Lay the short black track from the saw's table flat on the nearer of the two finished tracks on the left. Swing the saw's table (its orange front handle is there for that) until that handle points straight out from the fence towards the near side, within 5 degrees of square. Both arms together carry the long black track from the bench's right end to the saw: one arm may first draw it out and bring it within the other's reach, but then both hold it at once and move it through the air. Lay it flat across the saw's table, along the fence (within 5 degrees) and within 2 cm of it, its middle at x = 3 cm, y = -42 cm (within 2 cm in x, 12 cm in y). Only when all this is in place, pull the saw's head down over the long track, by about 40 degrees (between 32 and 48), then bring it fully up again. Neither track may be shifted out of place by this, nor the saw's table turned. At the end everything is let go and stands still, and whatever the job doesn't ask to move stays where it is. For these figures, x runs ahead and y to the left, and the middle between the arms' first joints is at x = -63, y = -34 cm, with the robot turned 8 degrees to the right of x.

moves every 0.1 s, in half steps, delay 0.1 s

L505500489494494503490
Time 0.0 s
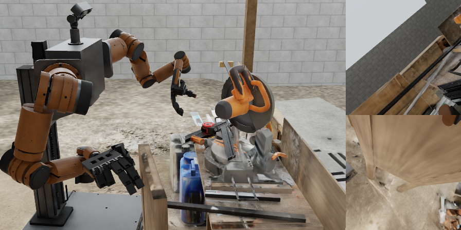C520 R463685562554584495510499599150e377670561 L531681822593535493493500400151e458666870

L510502479491486507490
L512502475489486507500e484502506
L510500479490490505500e482494520
L506506481493490507491
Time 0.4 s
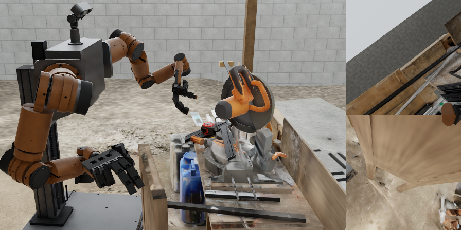C520 R463685562554584495510499599150e377670561 L533681818592539499502492400141e457668869

L510502477490486505491
L512500475488486505500
L510502479490488505500e489506495
L508502479491488507491e490504497
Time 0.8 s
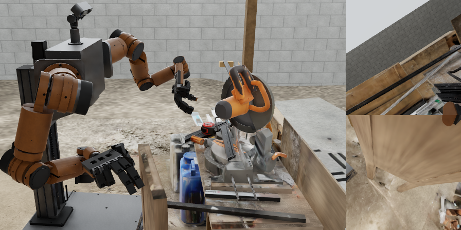C520 R463685562554584495510499599150e377670561 L535682813590543505513485402132e455670866

L508504477489488507491
L512500475488486505500
L508502479491488507500
L510502479490488505491
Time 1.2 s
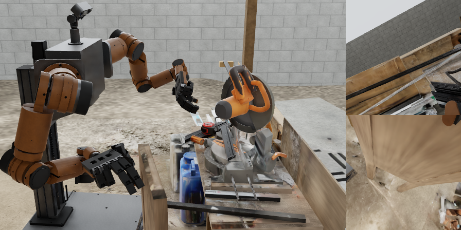C520 R463685562554584495510499599150e377670561 L537682808587549511524478405123e452672863

L512500477490486505491
L510500477489486507500
L510502479490490505500
L510502479490490505491
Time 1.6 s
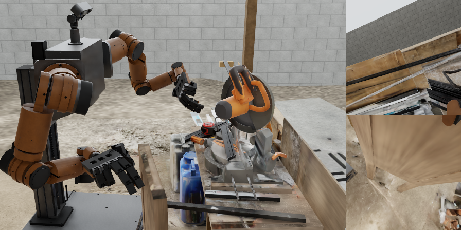C520 R463685562554584495510499599150e377670561 L540683803583554515534472410114e451675857

L510500477489486507491
L512502475489486507500
L510502479490488505500
L508500479490488505491
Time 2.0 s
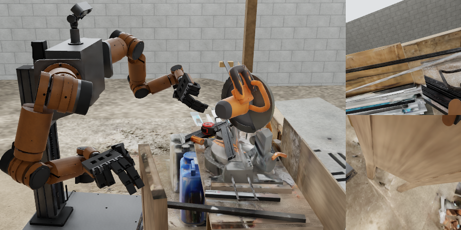C520 R463685562554584495510499599150e377670561 L542683799578559519545467417105e449678850

L510502477491486507491
L512502475489486507500
L510500479490488505500
L510500479490488505491
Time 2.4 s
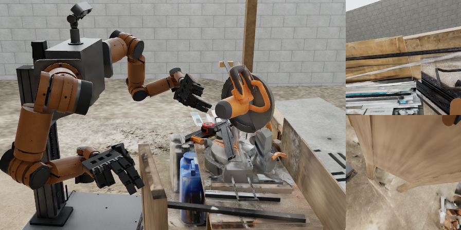C520 R463685562554584495510499599150e377670561 L544683794573564522555464425096e447680843

L512502477489486507491
L510502475489486507500
L508502481492490505500
L508502481490488505491
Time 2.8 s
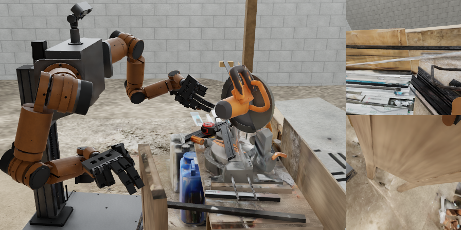C520 R463685562554584495510499599150e377670561 L547684789568570524564461434087e444681835

L512502477489484507491e488504443
L512502475489486507500e492502442
L508500481490490505500
L508502481491488507500
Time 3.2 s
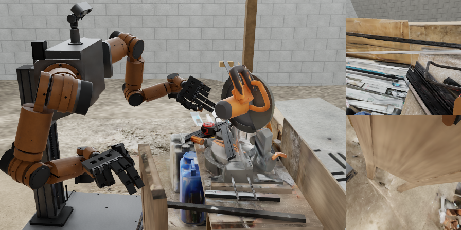C520 R463685562554584495510499599150e377670561 L549685785561575525572460444078e442682825

L512502477489484507500
L512502475488484505500
L508502481490490505500
L508502481491490507500e489500495
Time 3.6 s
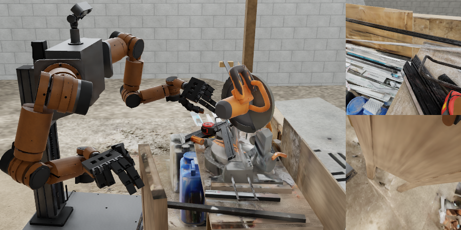C520 R463685562554584495510499599150e377670561 L552685780555580525580459455078e439681817

L512502479489486507500e483498492
L510504475489486507500
L506504483492490505500
L506502483492488505500e488500503
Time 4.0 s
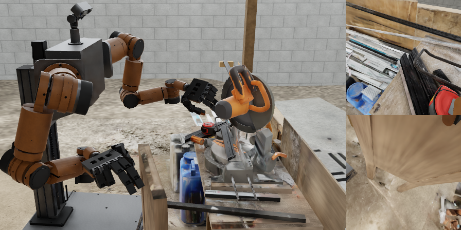C520 R463685562554584495510499599150e377670561 L554686776548584524586460467078e437680812

L512504477489484507500e486500501
L510506475489486507500
L506502483490490505500
L508502483490490505500e494500505
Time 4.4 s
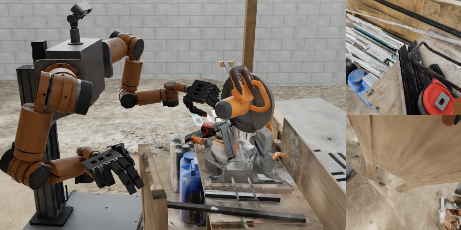C520 R463685562554584495510499599150e377670561 L556686772542588522590462479078e434680809

L512504479489484507500e494500505
L512504475489484507500
L506502483492492505500
L506502483492490505500e501500506
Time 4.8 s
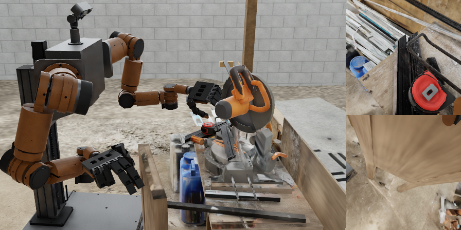C520 R463685562554584495510499599150e377670561 L558687767535592519594466492078e433679806

L512504479489484507500e500498502
L512504475489486507500
L507502485492490505500
L507502485492490505500e505500506
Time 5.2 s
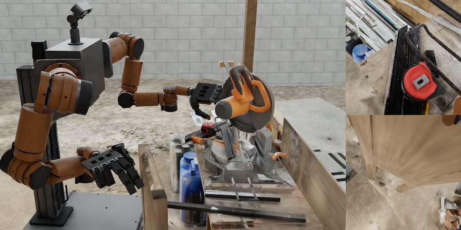C520 R463685562554584495510499599150e377670561 L561688764529595515595470504078e433678804

L510504481489486507500e509500509
L510502479490488505500
L508502481492490505500
L506502483492490505500
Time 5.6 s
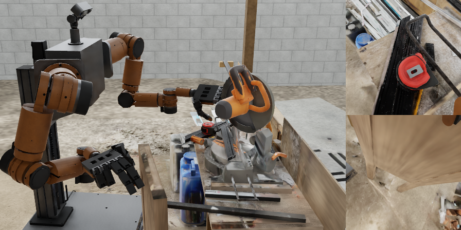C520 R463685562554584495510499599150e377670561 L563689760523597511596475516078e434677803

L507502485492490505500e513502513
L507502485492492505500e516504516
L509500491496494502500
L505502487494494503500
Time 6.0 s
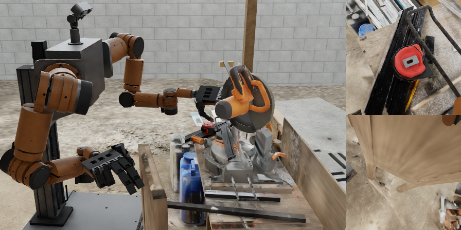C520 R463685562554584495510499599150e377670561 L564689757519598507595480524078e436677803

L505502489494492503500
L503500492496494502500
L503500494498496502500
L503502494496496502500
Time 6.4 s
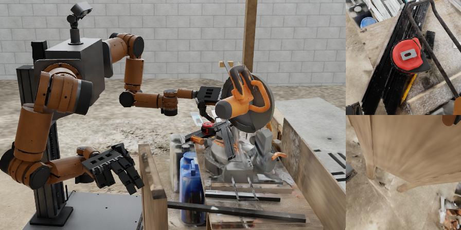C520 R463685562554584495510499599150e377670561 L565690755517598504594483529078e436676800

L503500494496496502500
L503500494498496502500
L503500494496496500500e506500503
L503500494496498500500e509502507
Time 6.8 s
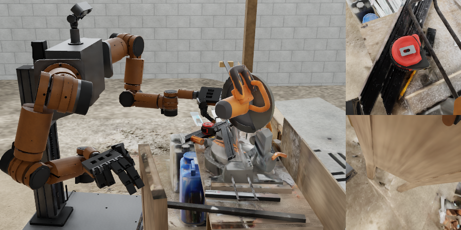C520 R463685562554584495510499599150e377670561 L566690754515599502593485533078e437675798

L504502498500498502500
L502500496498496502500
L502500496e509502509
L501500494498498500500e514504515
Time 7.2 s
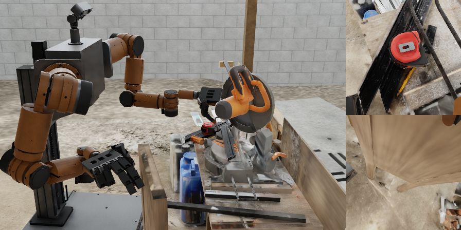C520 R463685562554584495510499599150e377670561 L566690754514599501593486535078e437674797

L501500490496498502500
L504500496498498502500
L504500496496496500500e514504517
L502500498e519506524
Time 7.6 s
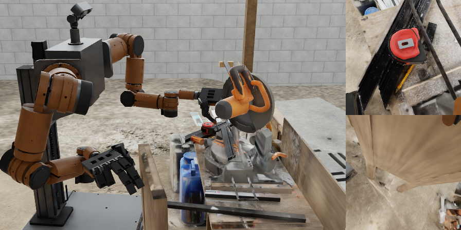C520 R463685562554584495510499599150e377670561 L567690752513599499592488538078e439674798

L501500494498498500500
L503500494
hold
Le507502507
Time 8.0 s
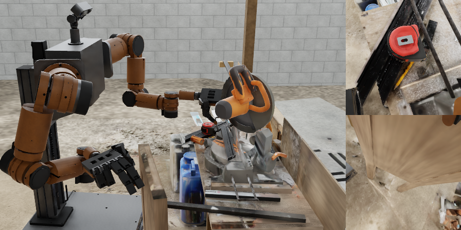C520 R463685562554584495510499599150e377670561 L567691751513599498591489539078e441675800

Le507502507
hold
hold
hold
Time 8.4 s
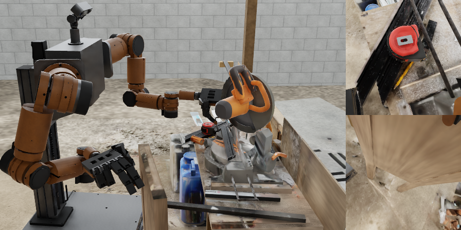C520 R463685562554584495510499599150e377670561 L567690751513599498591489539078e442675801

hold
hold
hold
L502512498500500504492
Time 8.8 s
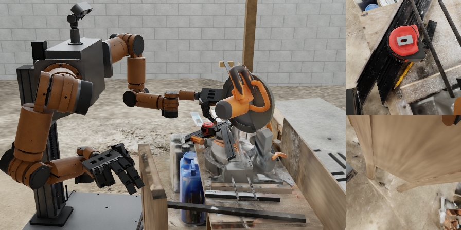C520 R463685562554584495510499599150e377670561 L567690751513599498591489539078e442675801

L506524495501500506492
L506524495e525504526
L506524497500500504500e530504533
L506514497
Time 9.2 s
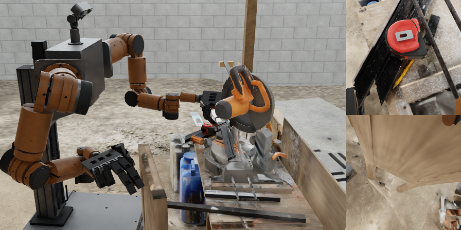C520 R463685562554584495510499599150e377670561 L568695751509600498591492540070e445675803

L504514496500500502500
L504524498501500506500
L504522498
L500516498e516502522
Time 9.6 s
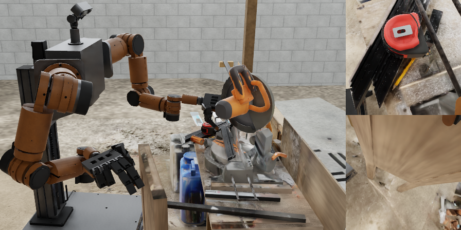C520 R463685562554584495510499599150e377670561 L569700750506600499592495539070e448675805

L496514500e515504529
L484506500
L474500501
L474502499
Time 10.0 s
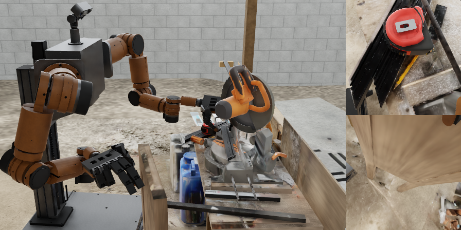C520 R463685562554584495510499599150e377670561 L567701750506600499592495539070e448676808

L476502498
L474500499e492504519
L472500499e494506523
L478500498
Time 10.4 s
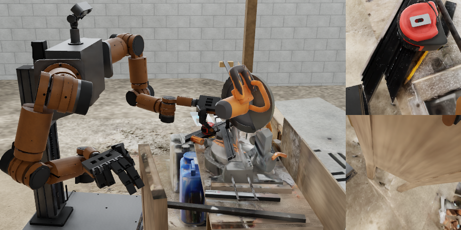C520 R463685562554584495510499599150e377670561 L561702749506600499592495540070e445677810

L478502498
L474502499
L474502499
L486500499e506502518
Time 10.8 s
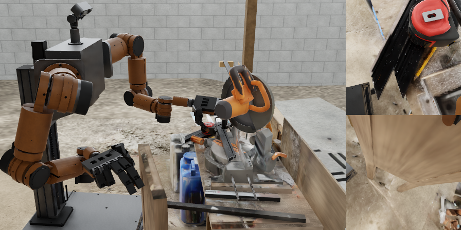C520 R463685562554584495510499599150e377670561 L555702749506600499592495539070e442678812

L500488498e517500512
L506476495
L506480495
L507484487498498500495
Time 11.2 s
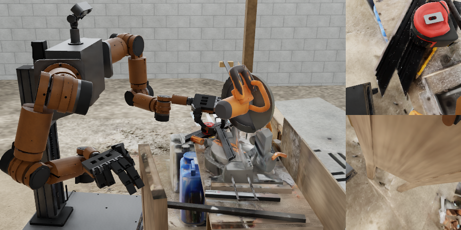C520 R463685562554584495510499599150e377670561 L555699749506600499592495539070e443677813

L506486477498496500495
L506486475e527492491
L506486477500498500500e532492497
L508486477
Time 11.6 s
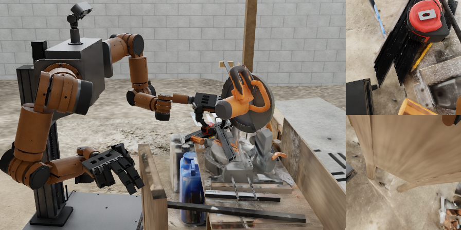C520 R463685562554584495510499599150e377670561 L557696745506600498591496542065e446676809

L506492475500498498500
L503496474500496498500
L503496474
L505496473500496498500e527488489
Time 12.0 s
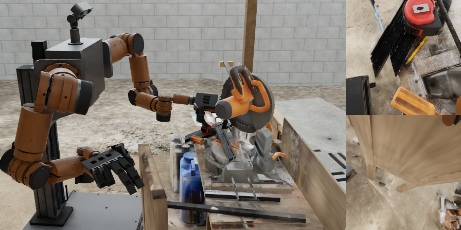C520 R463685562554584495510499599150e377670561 L558695739507600498590495543065e449674805

L505496473e531486491
L506494475
L504496478500498500500
L502498484
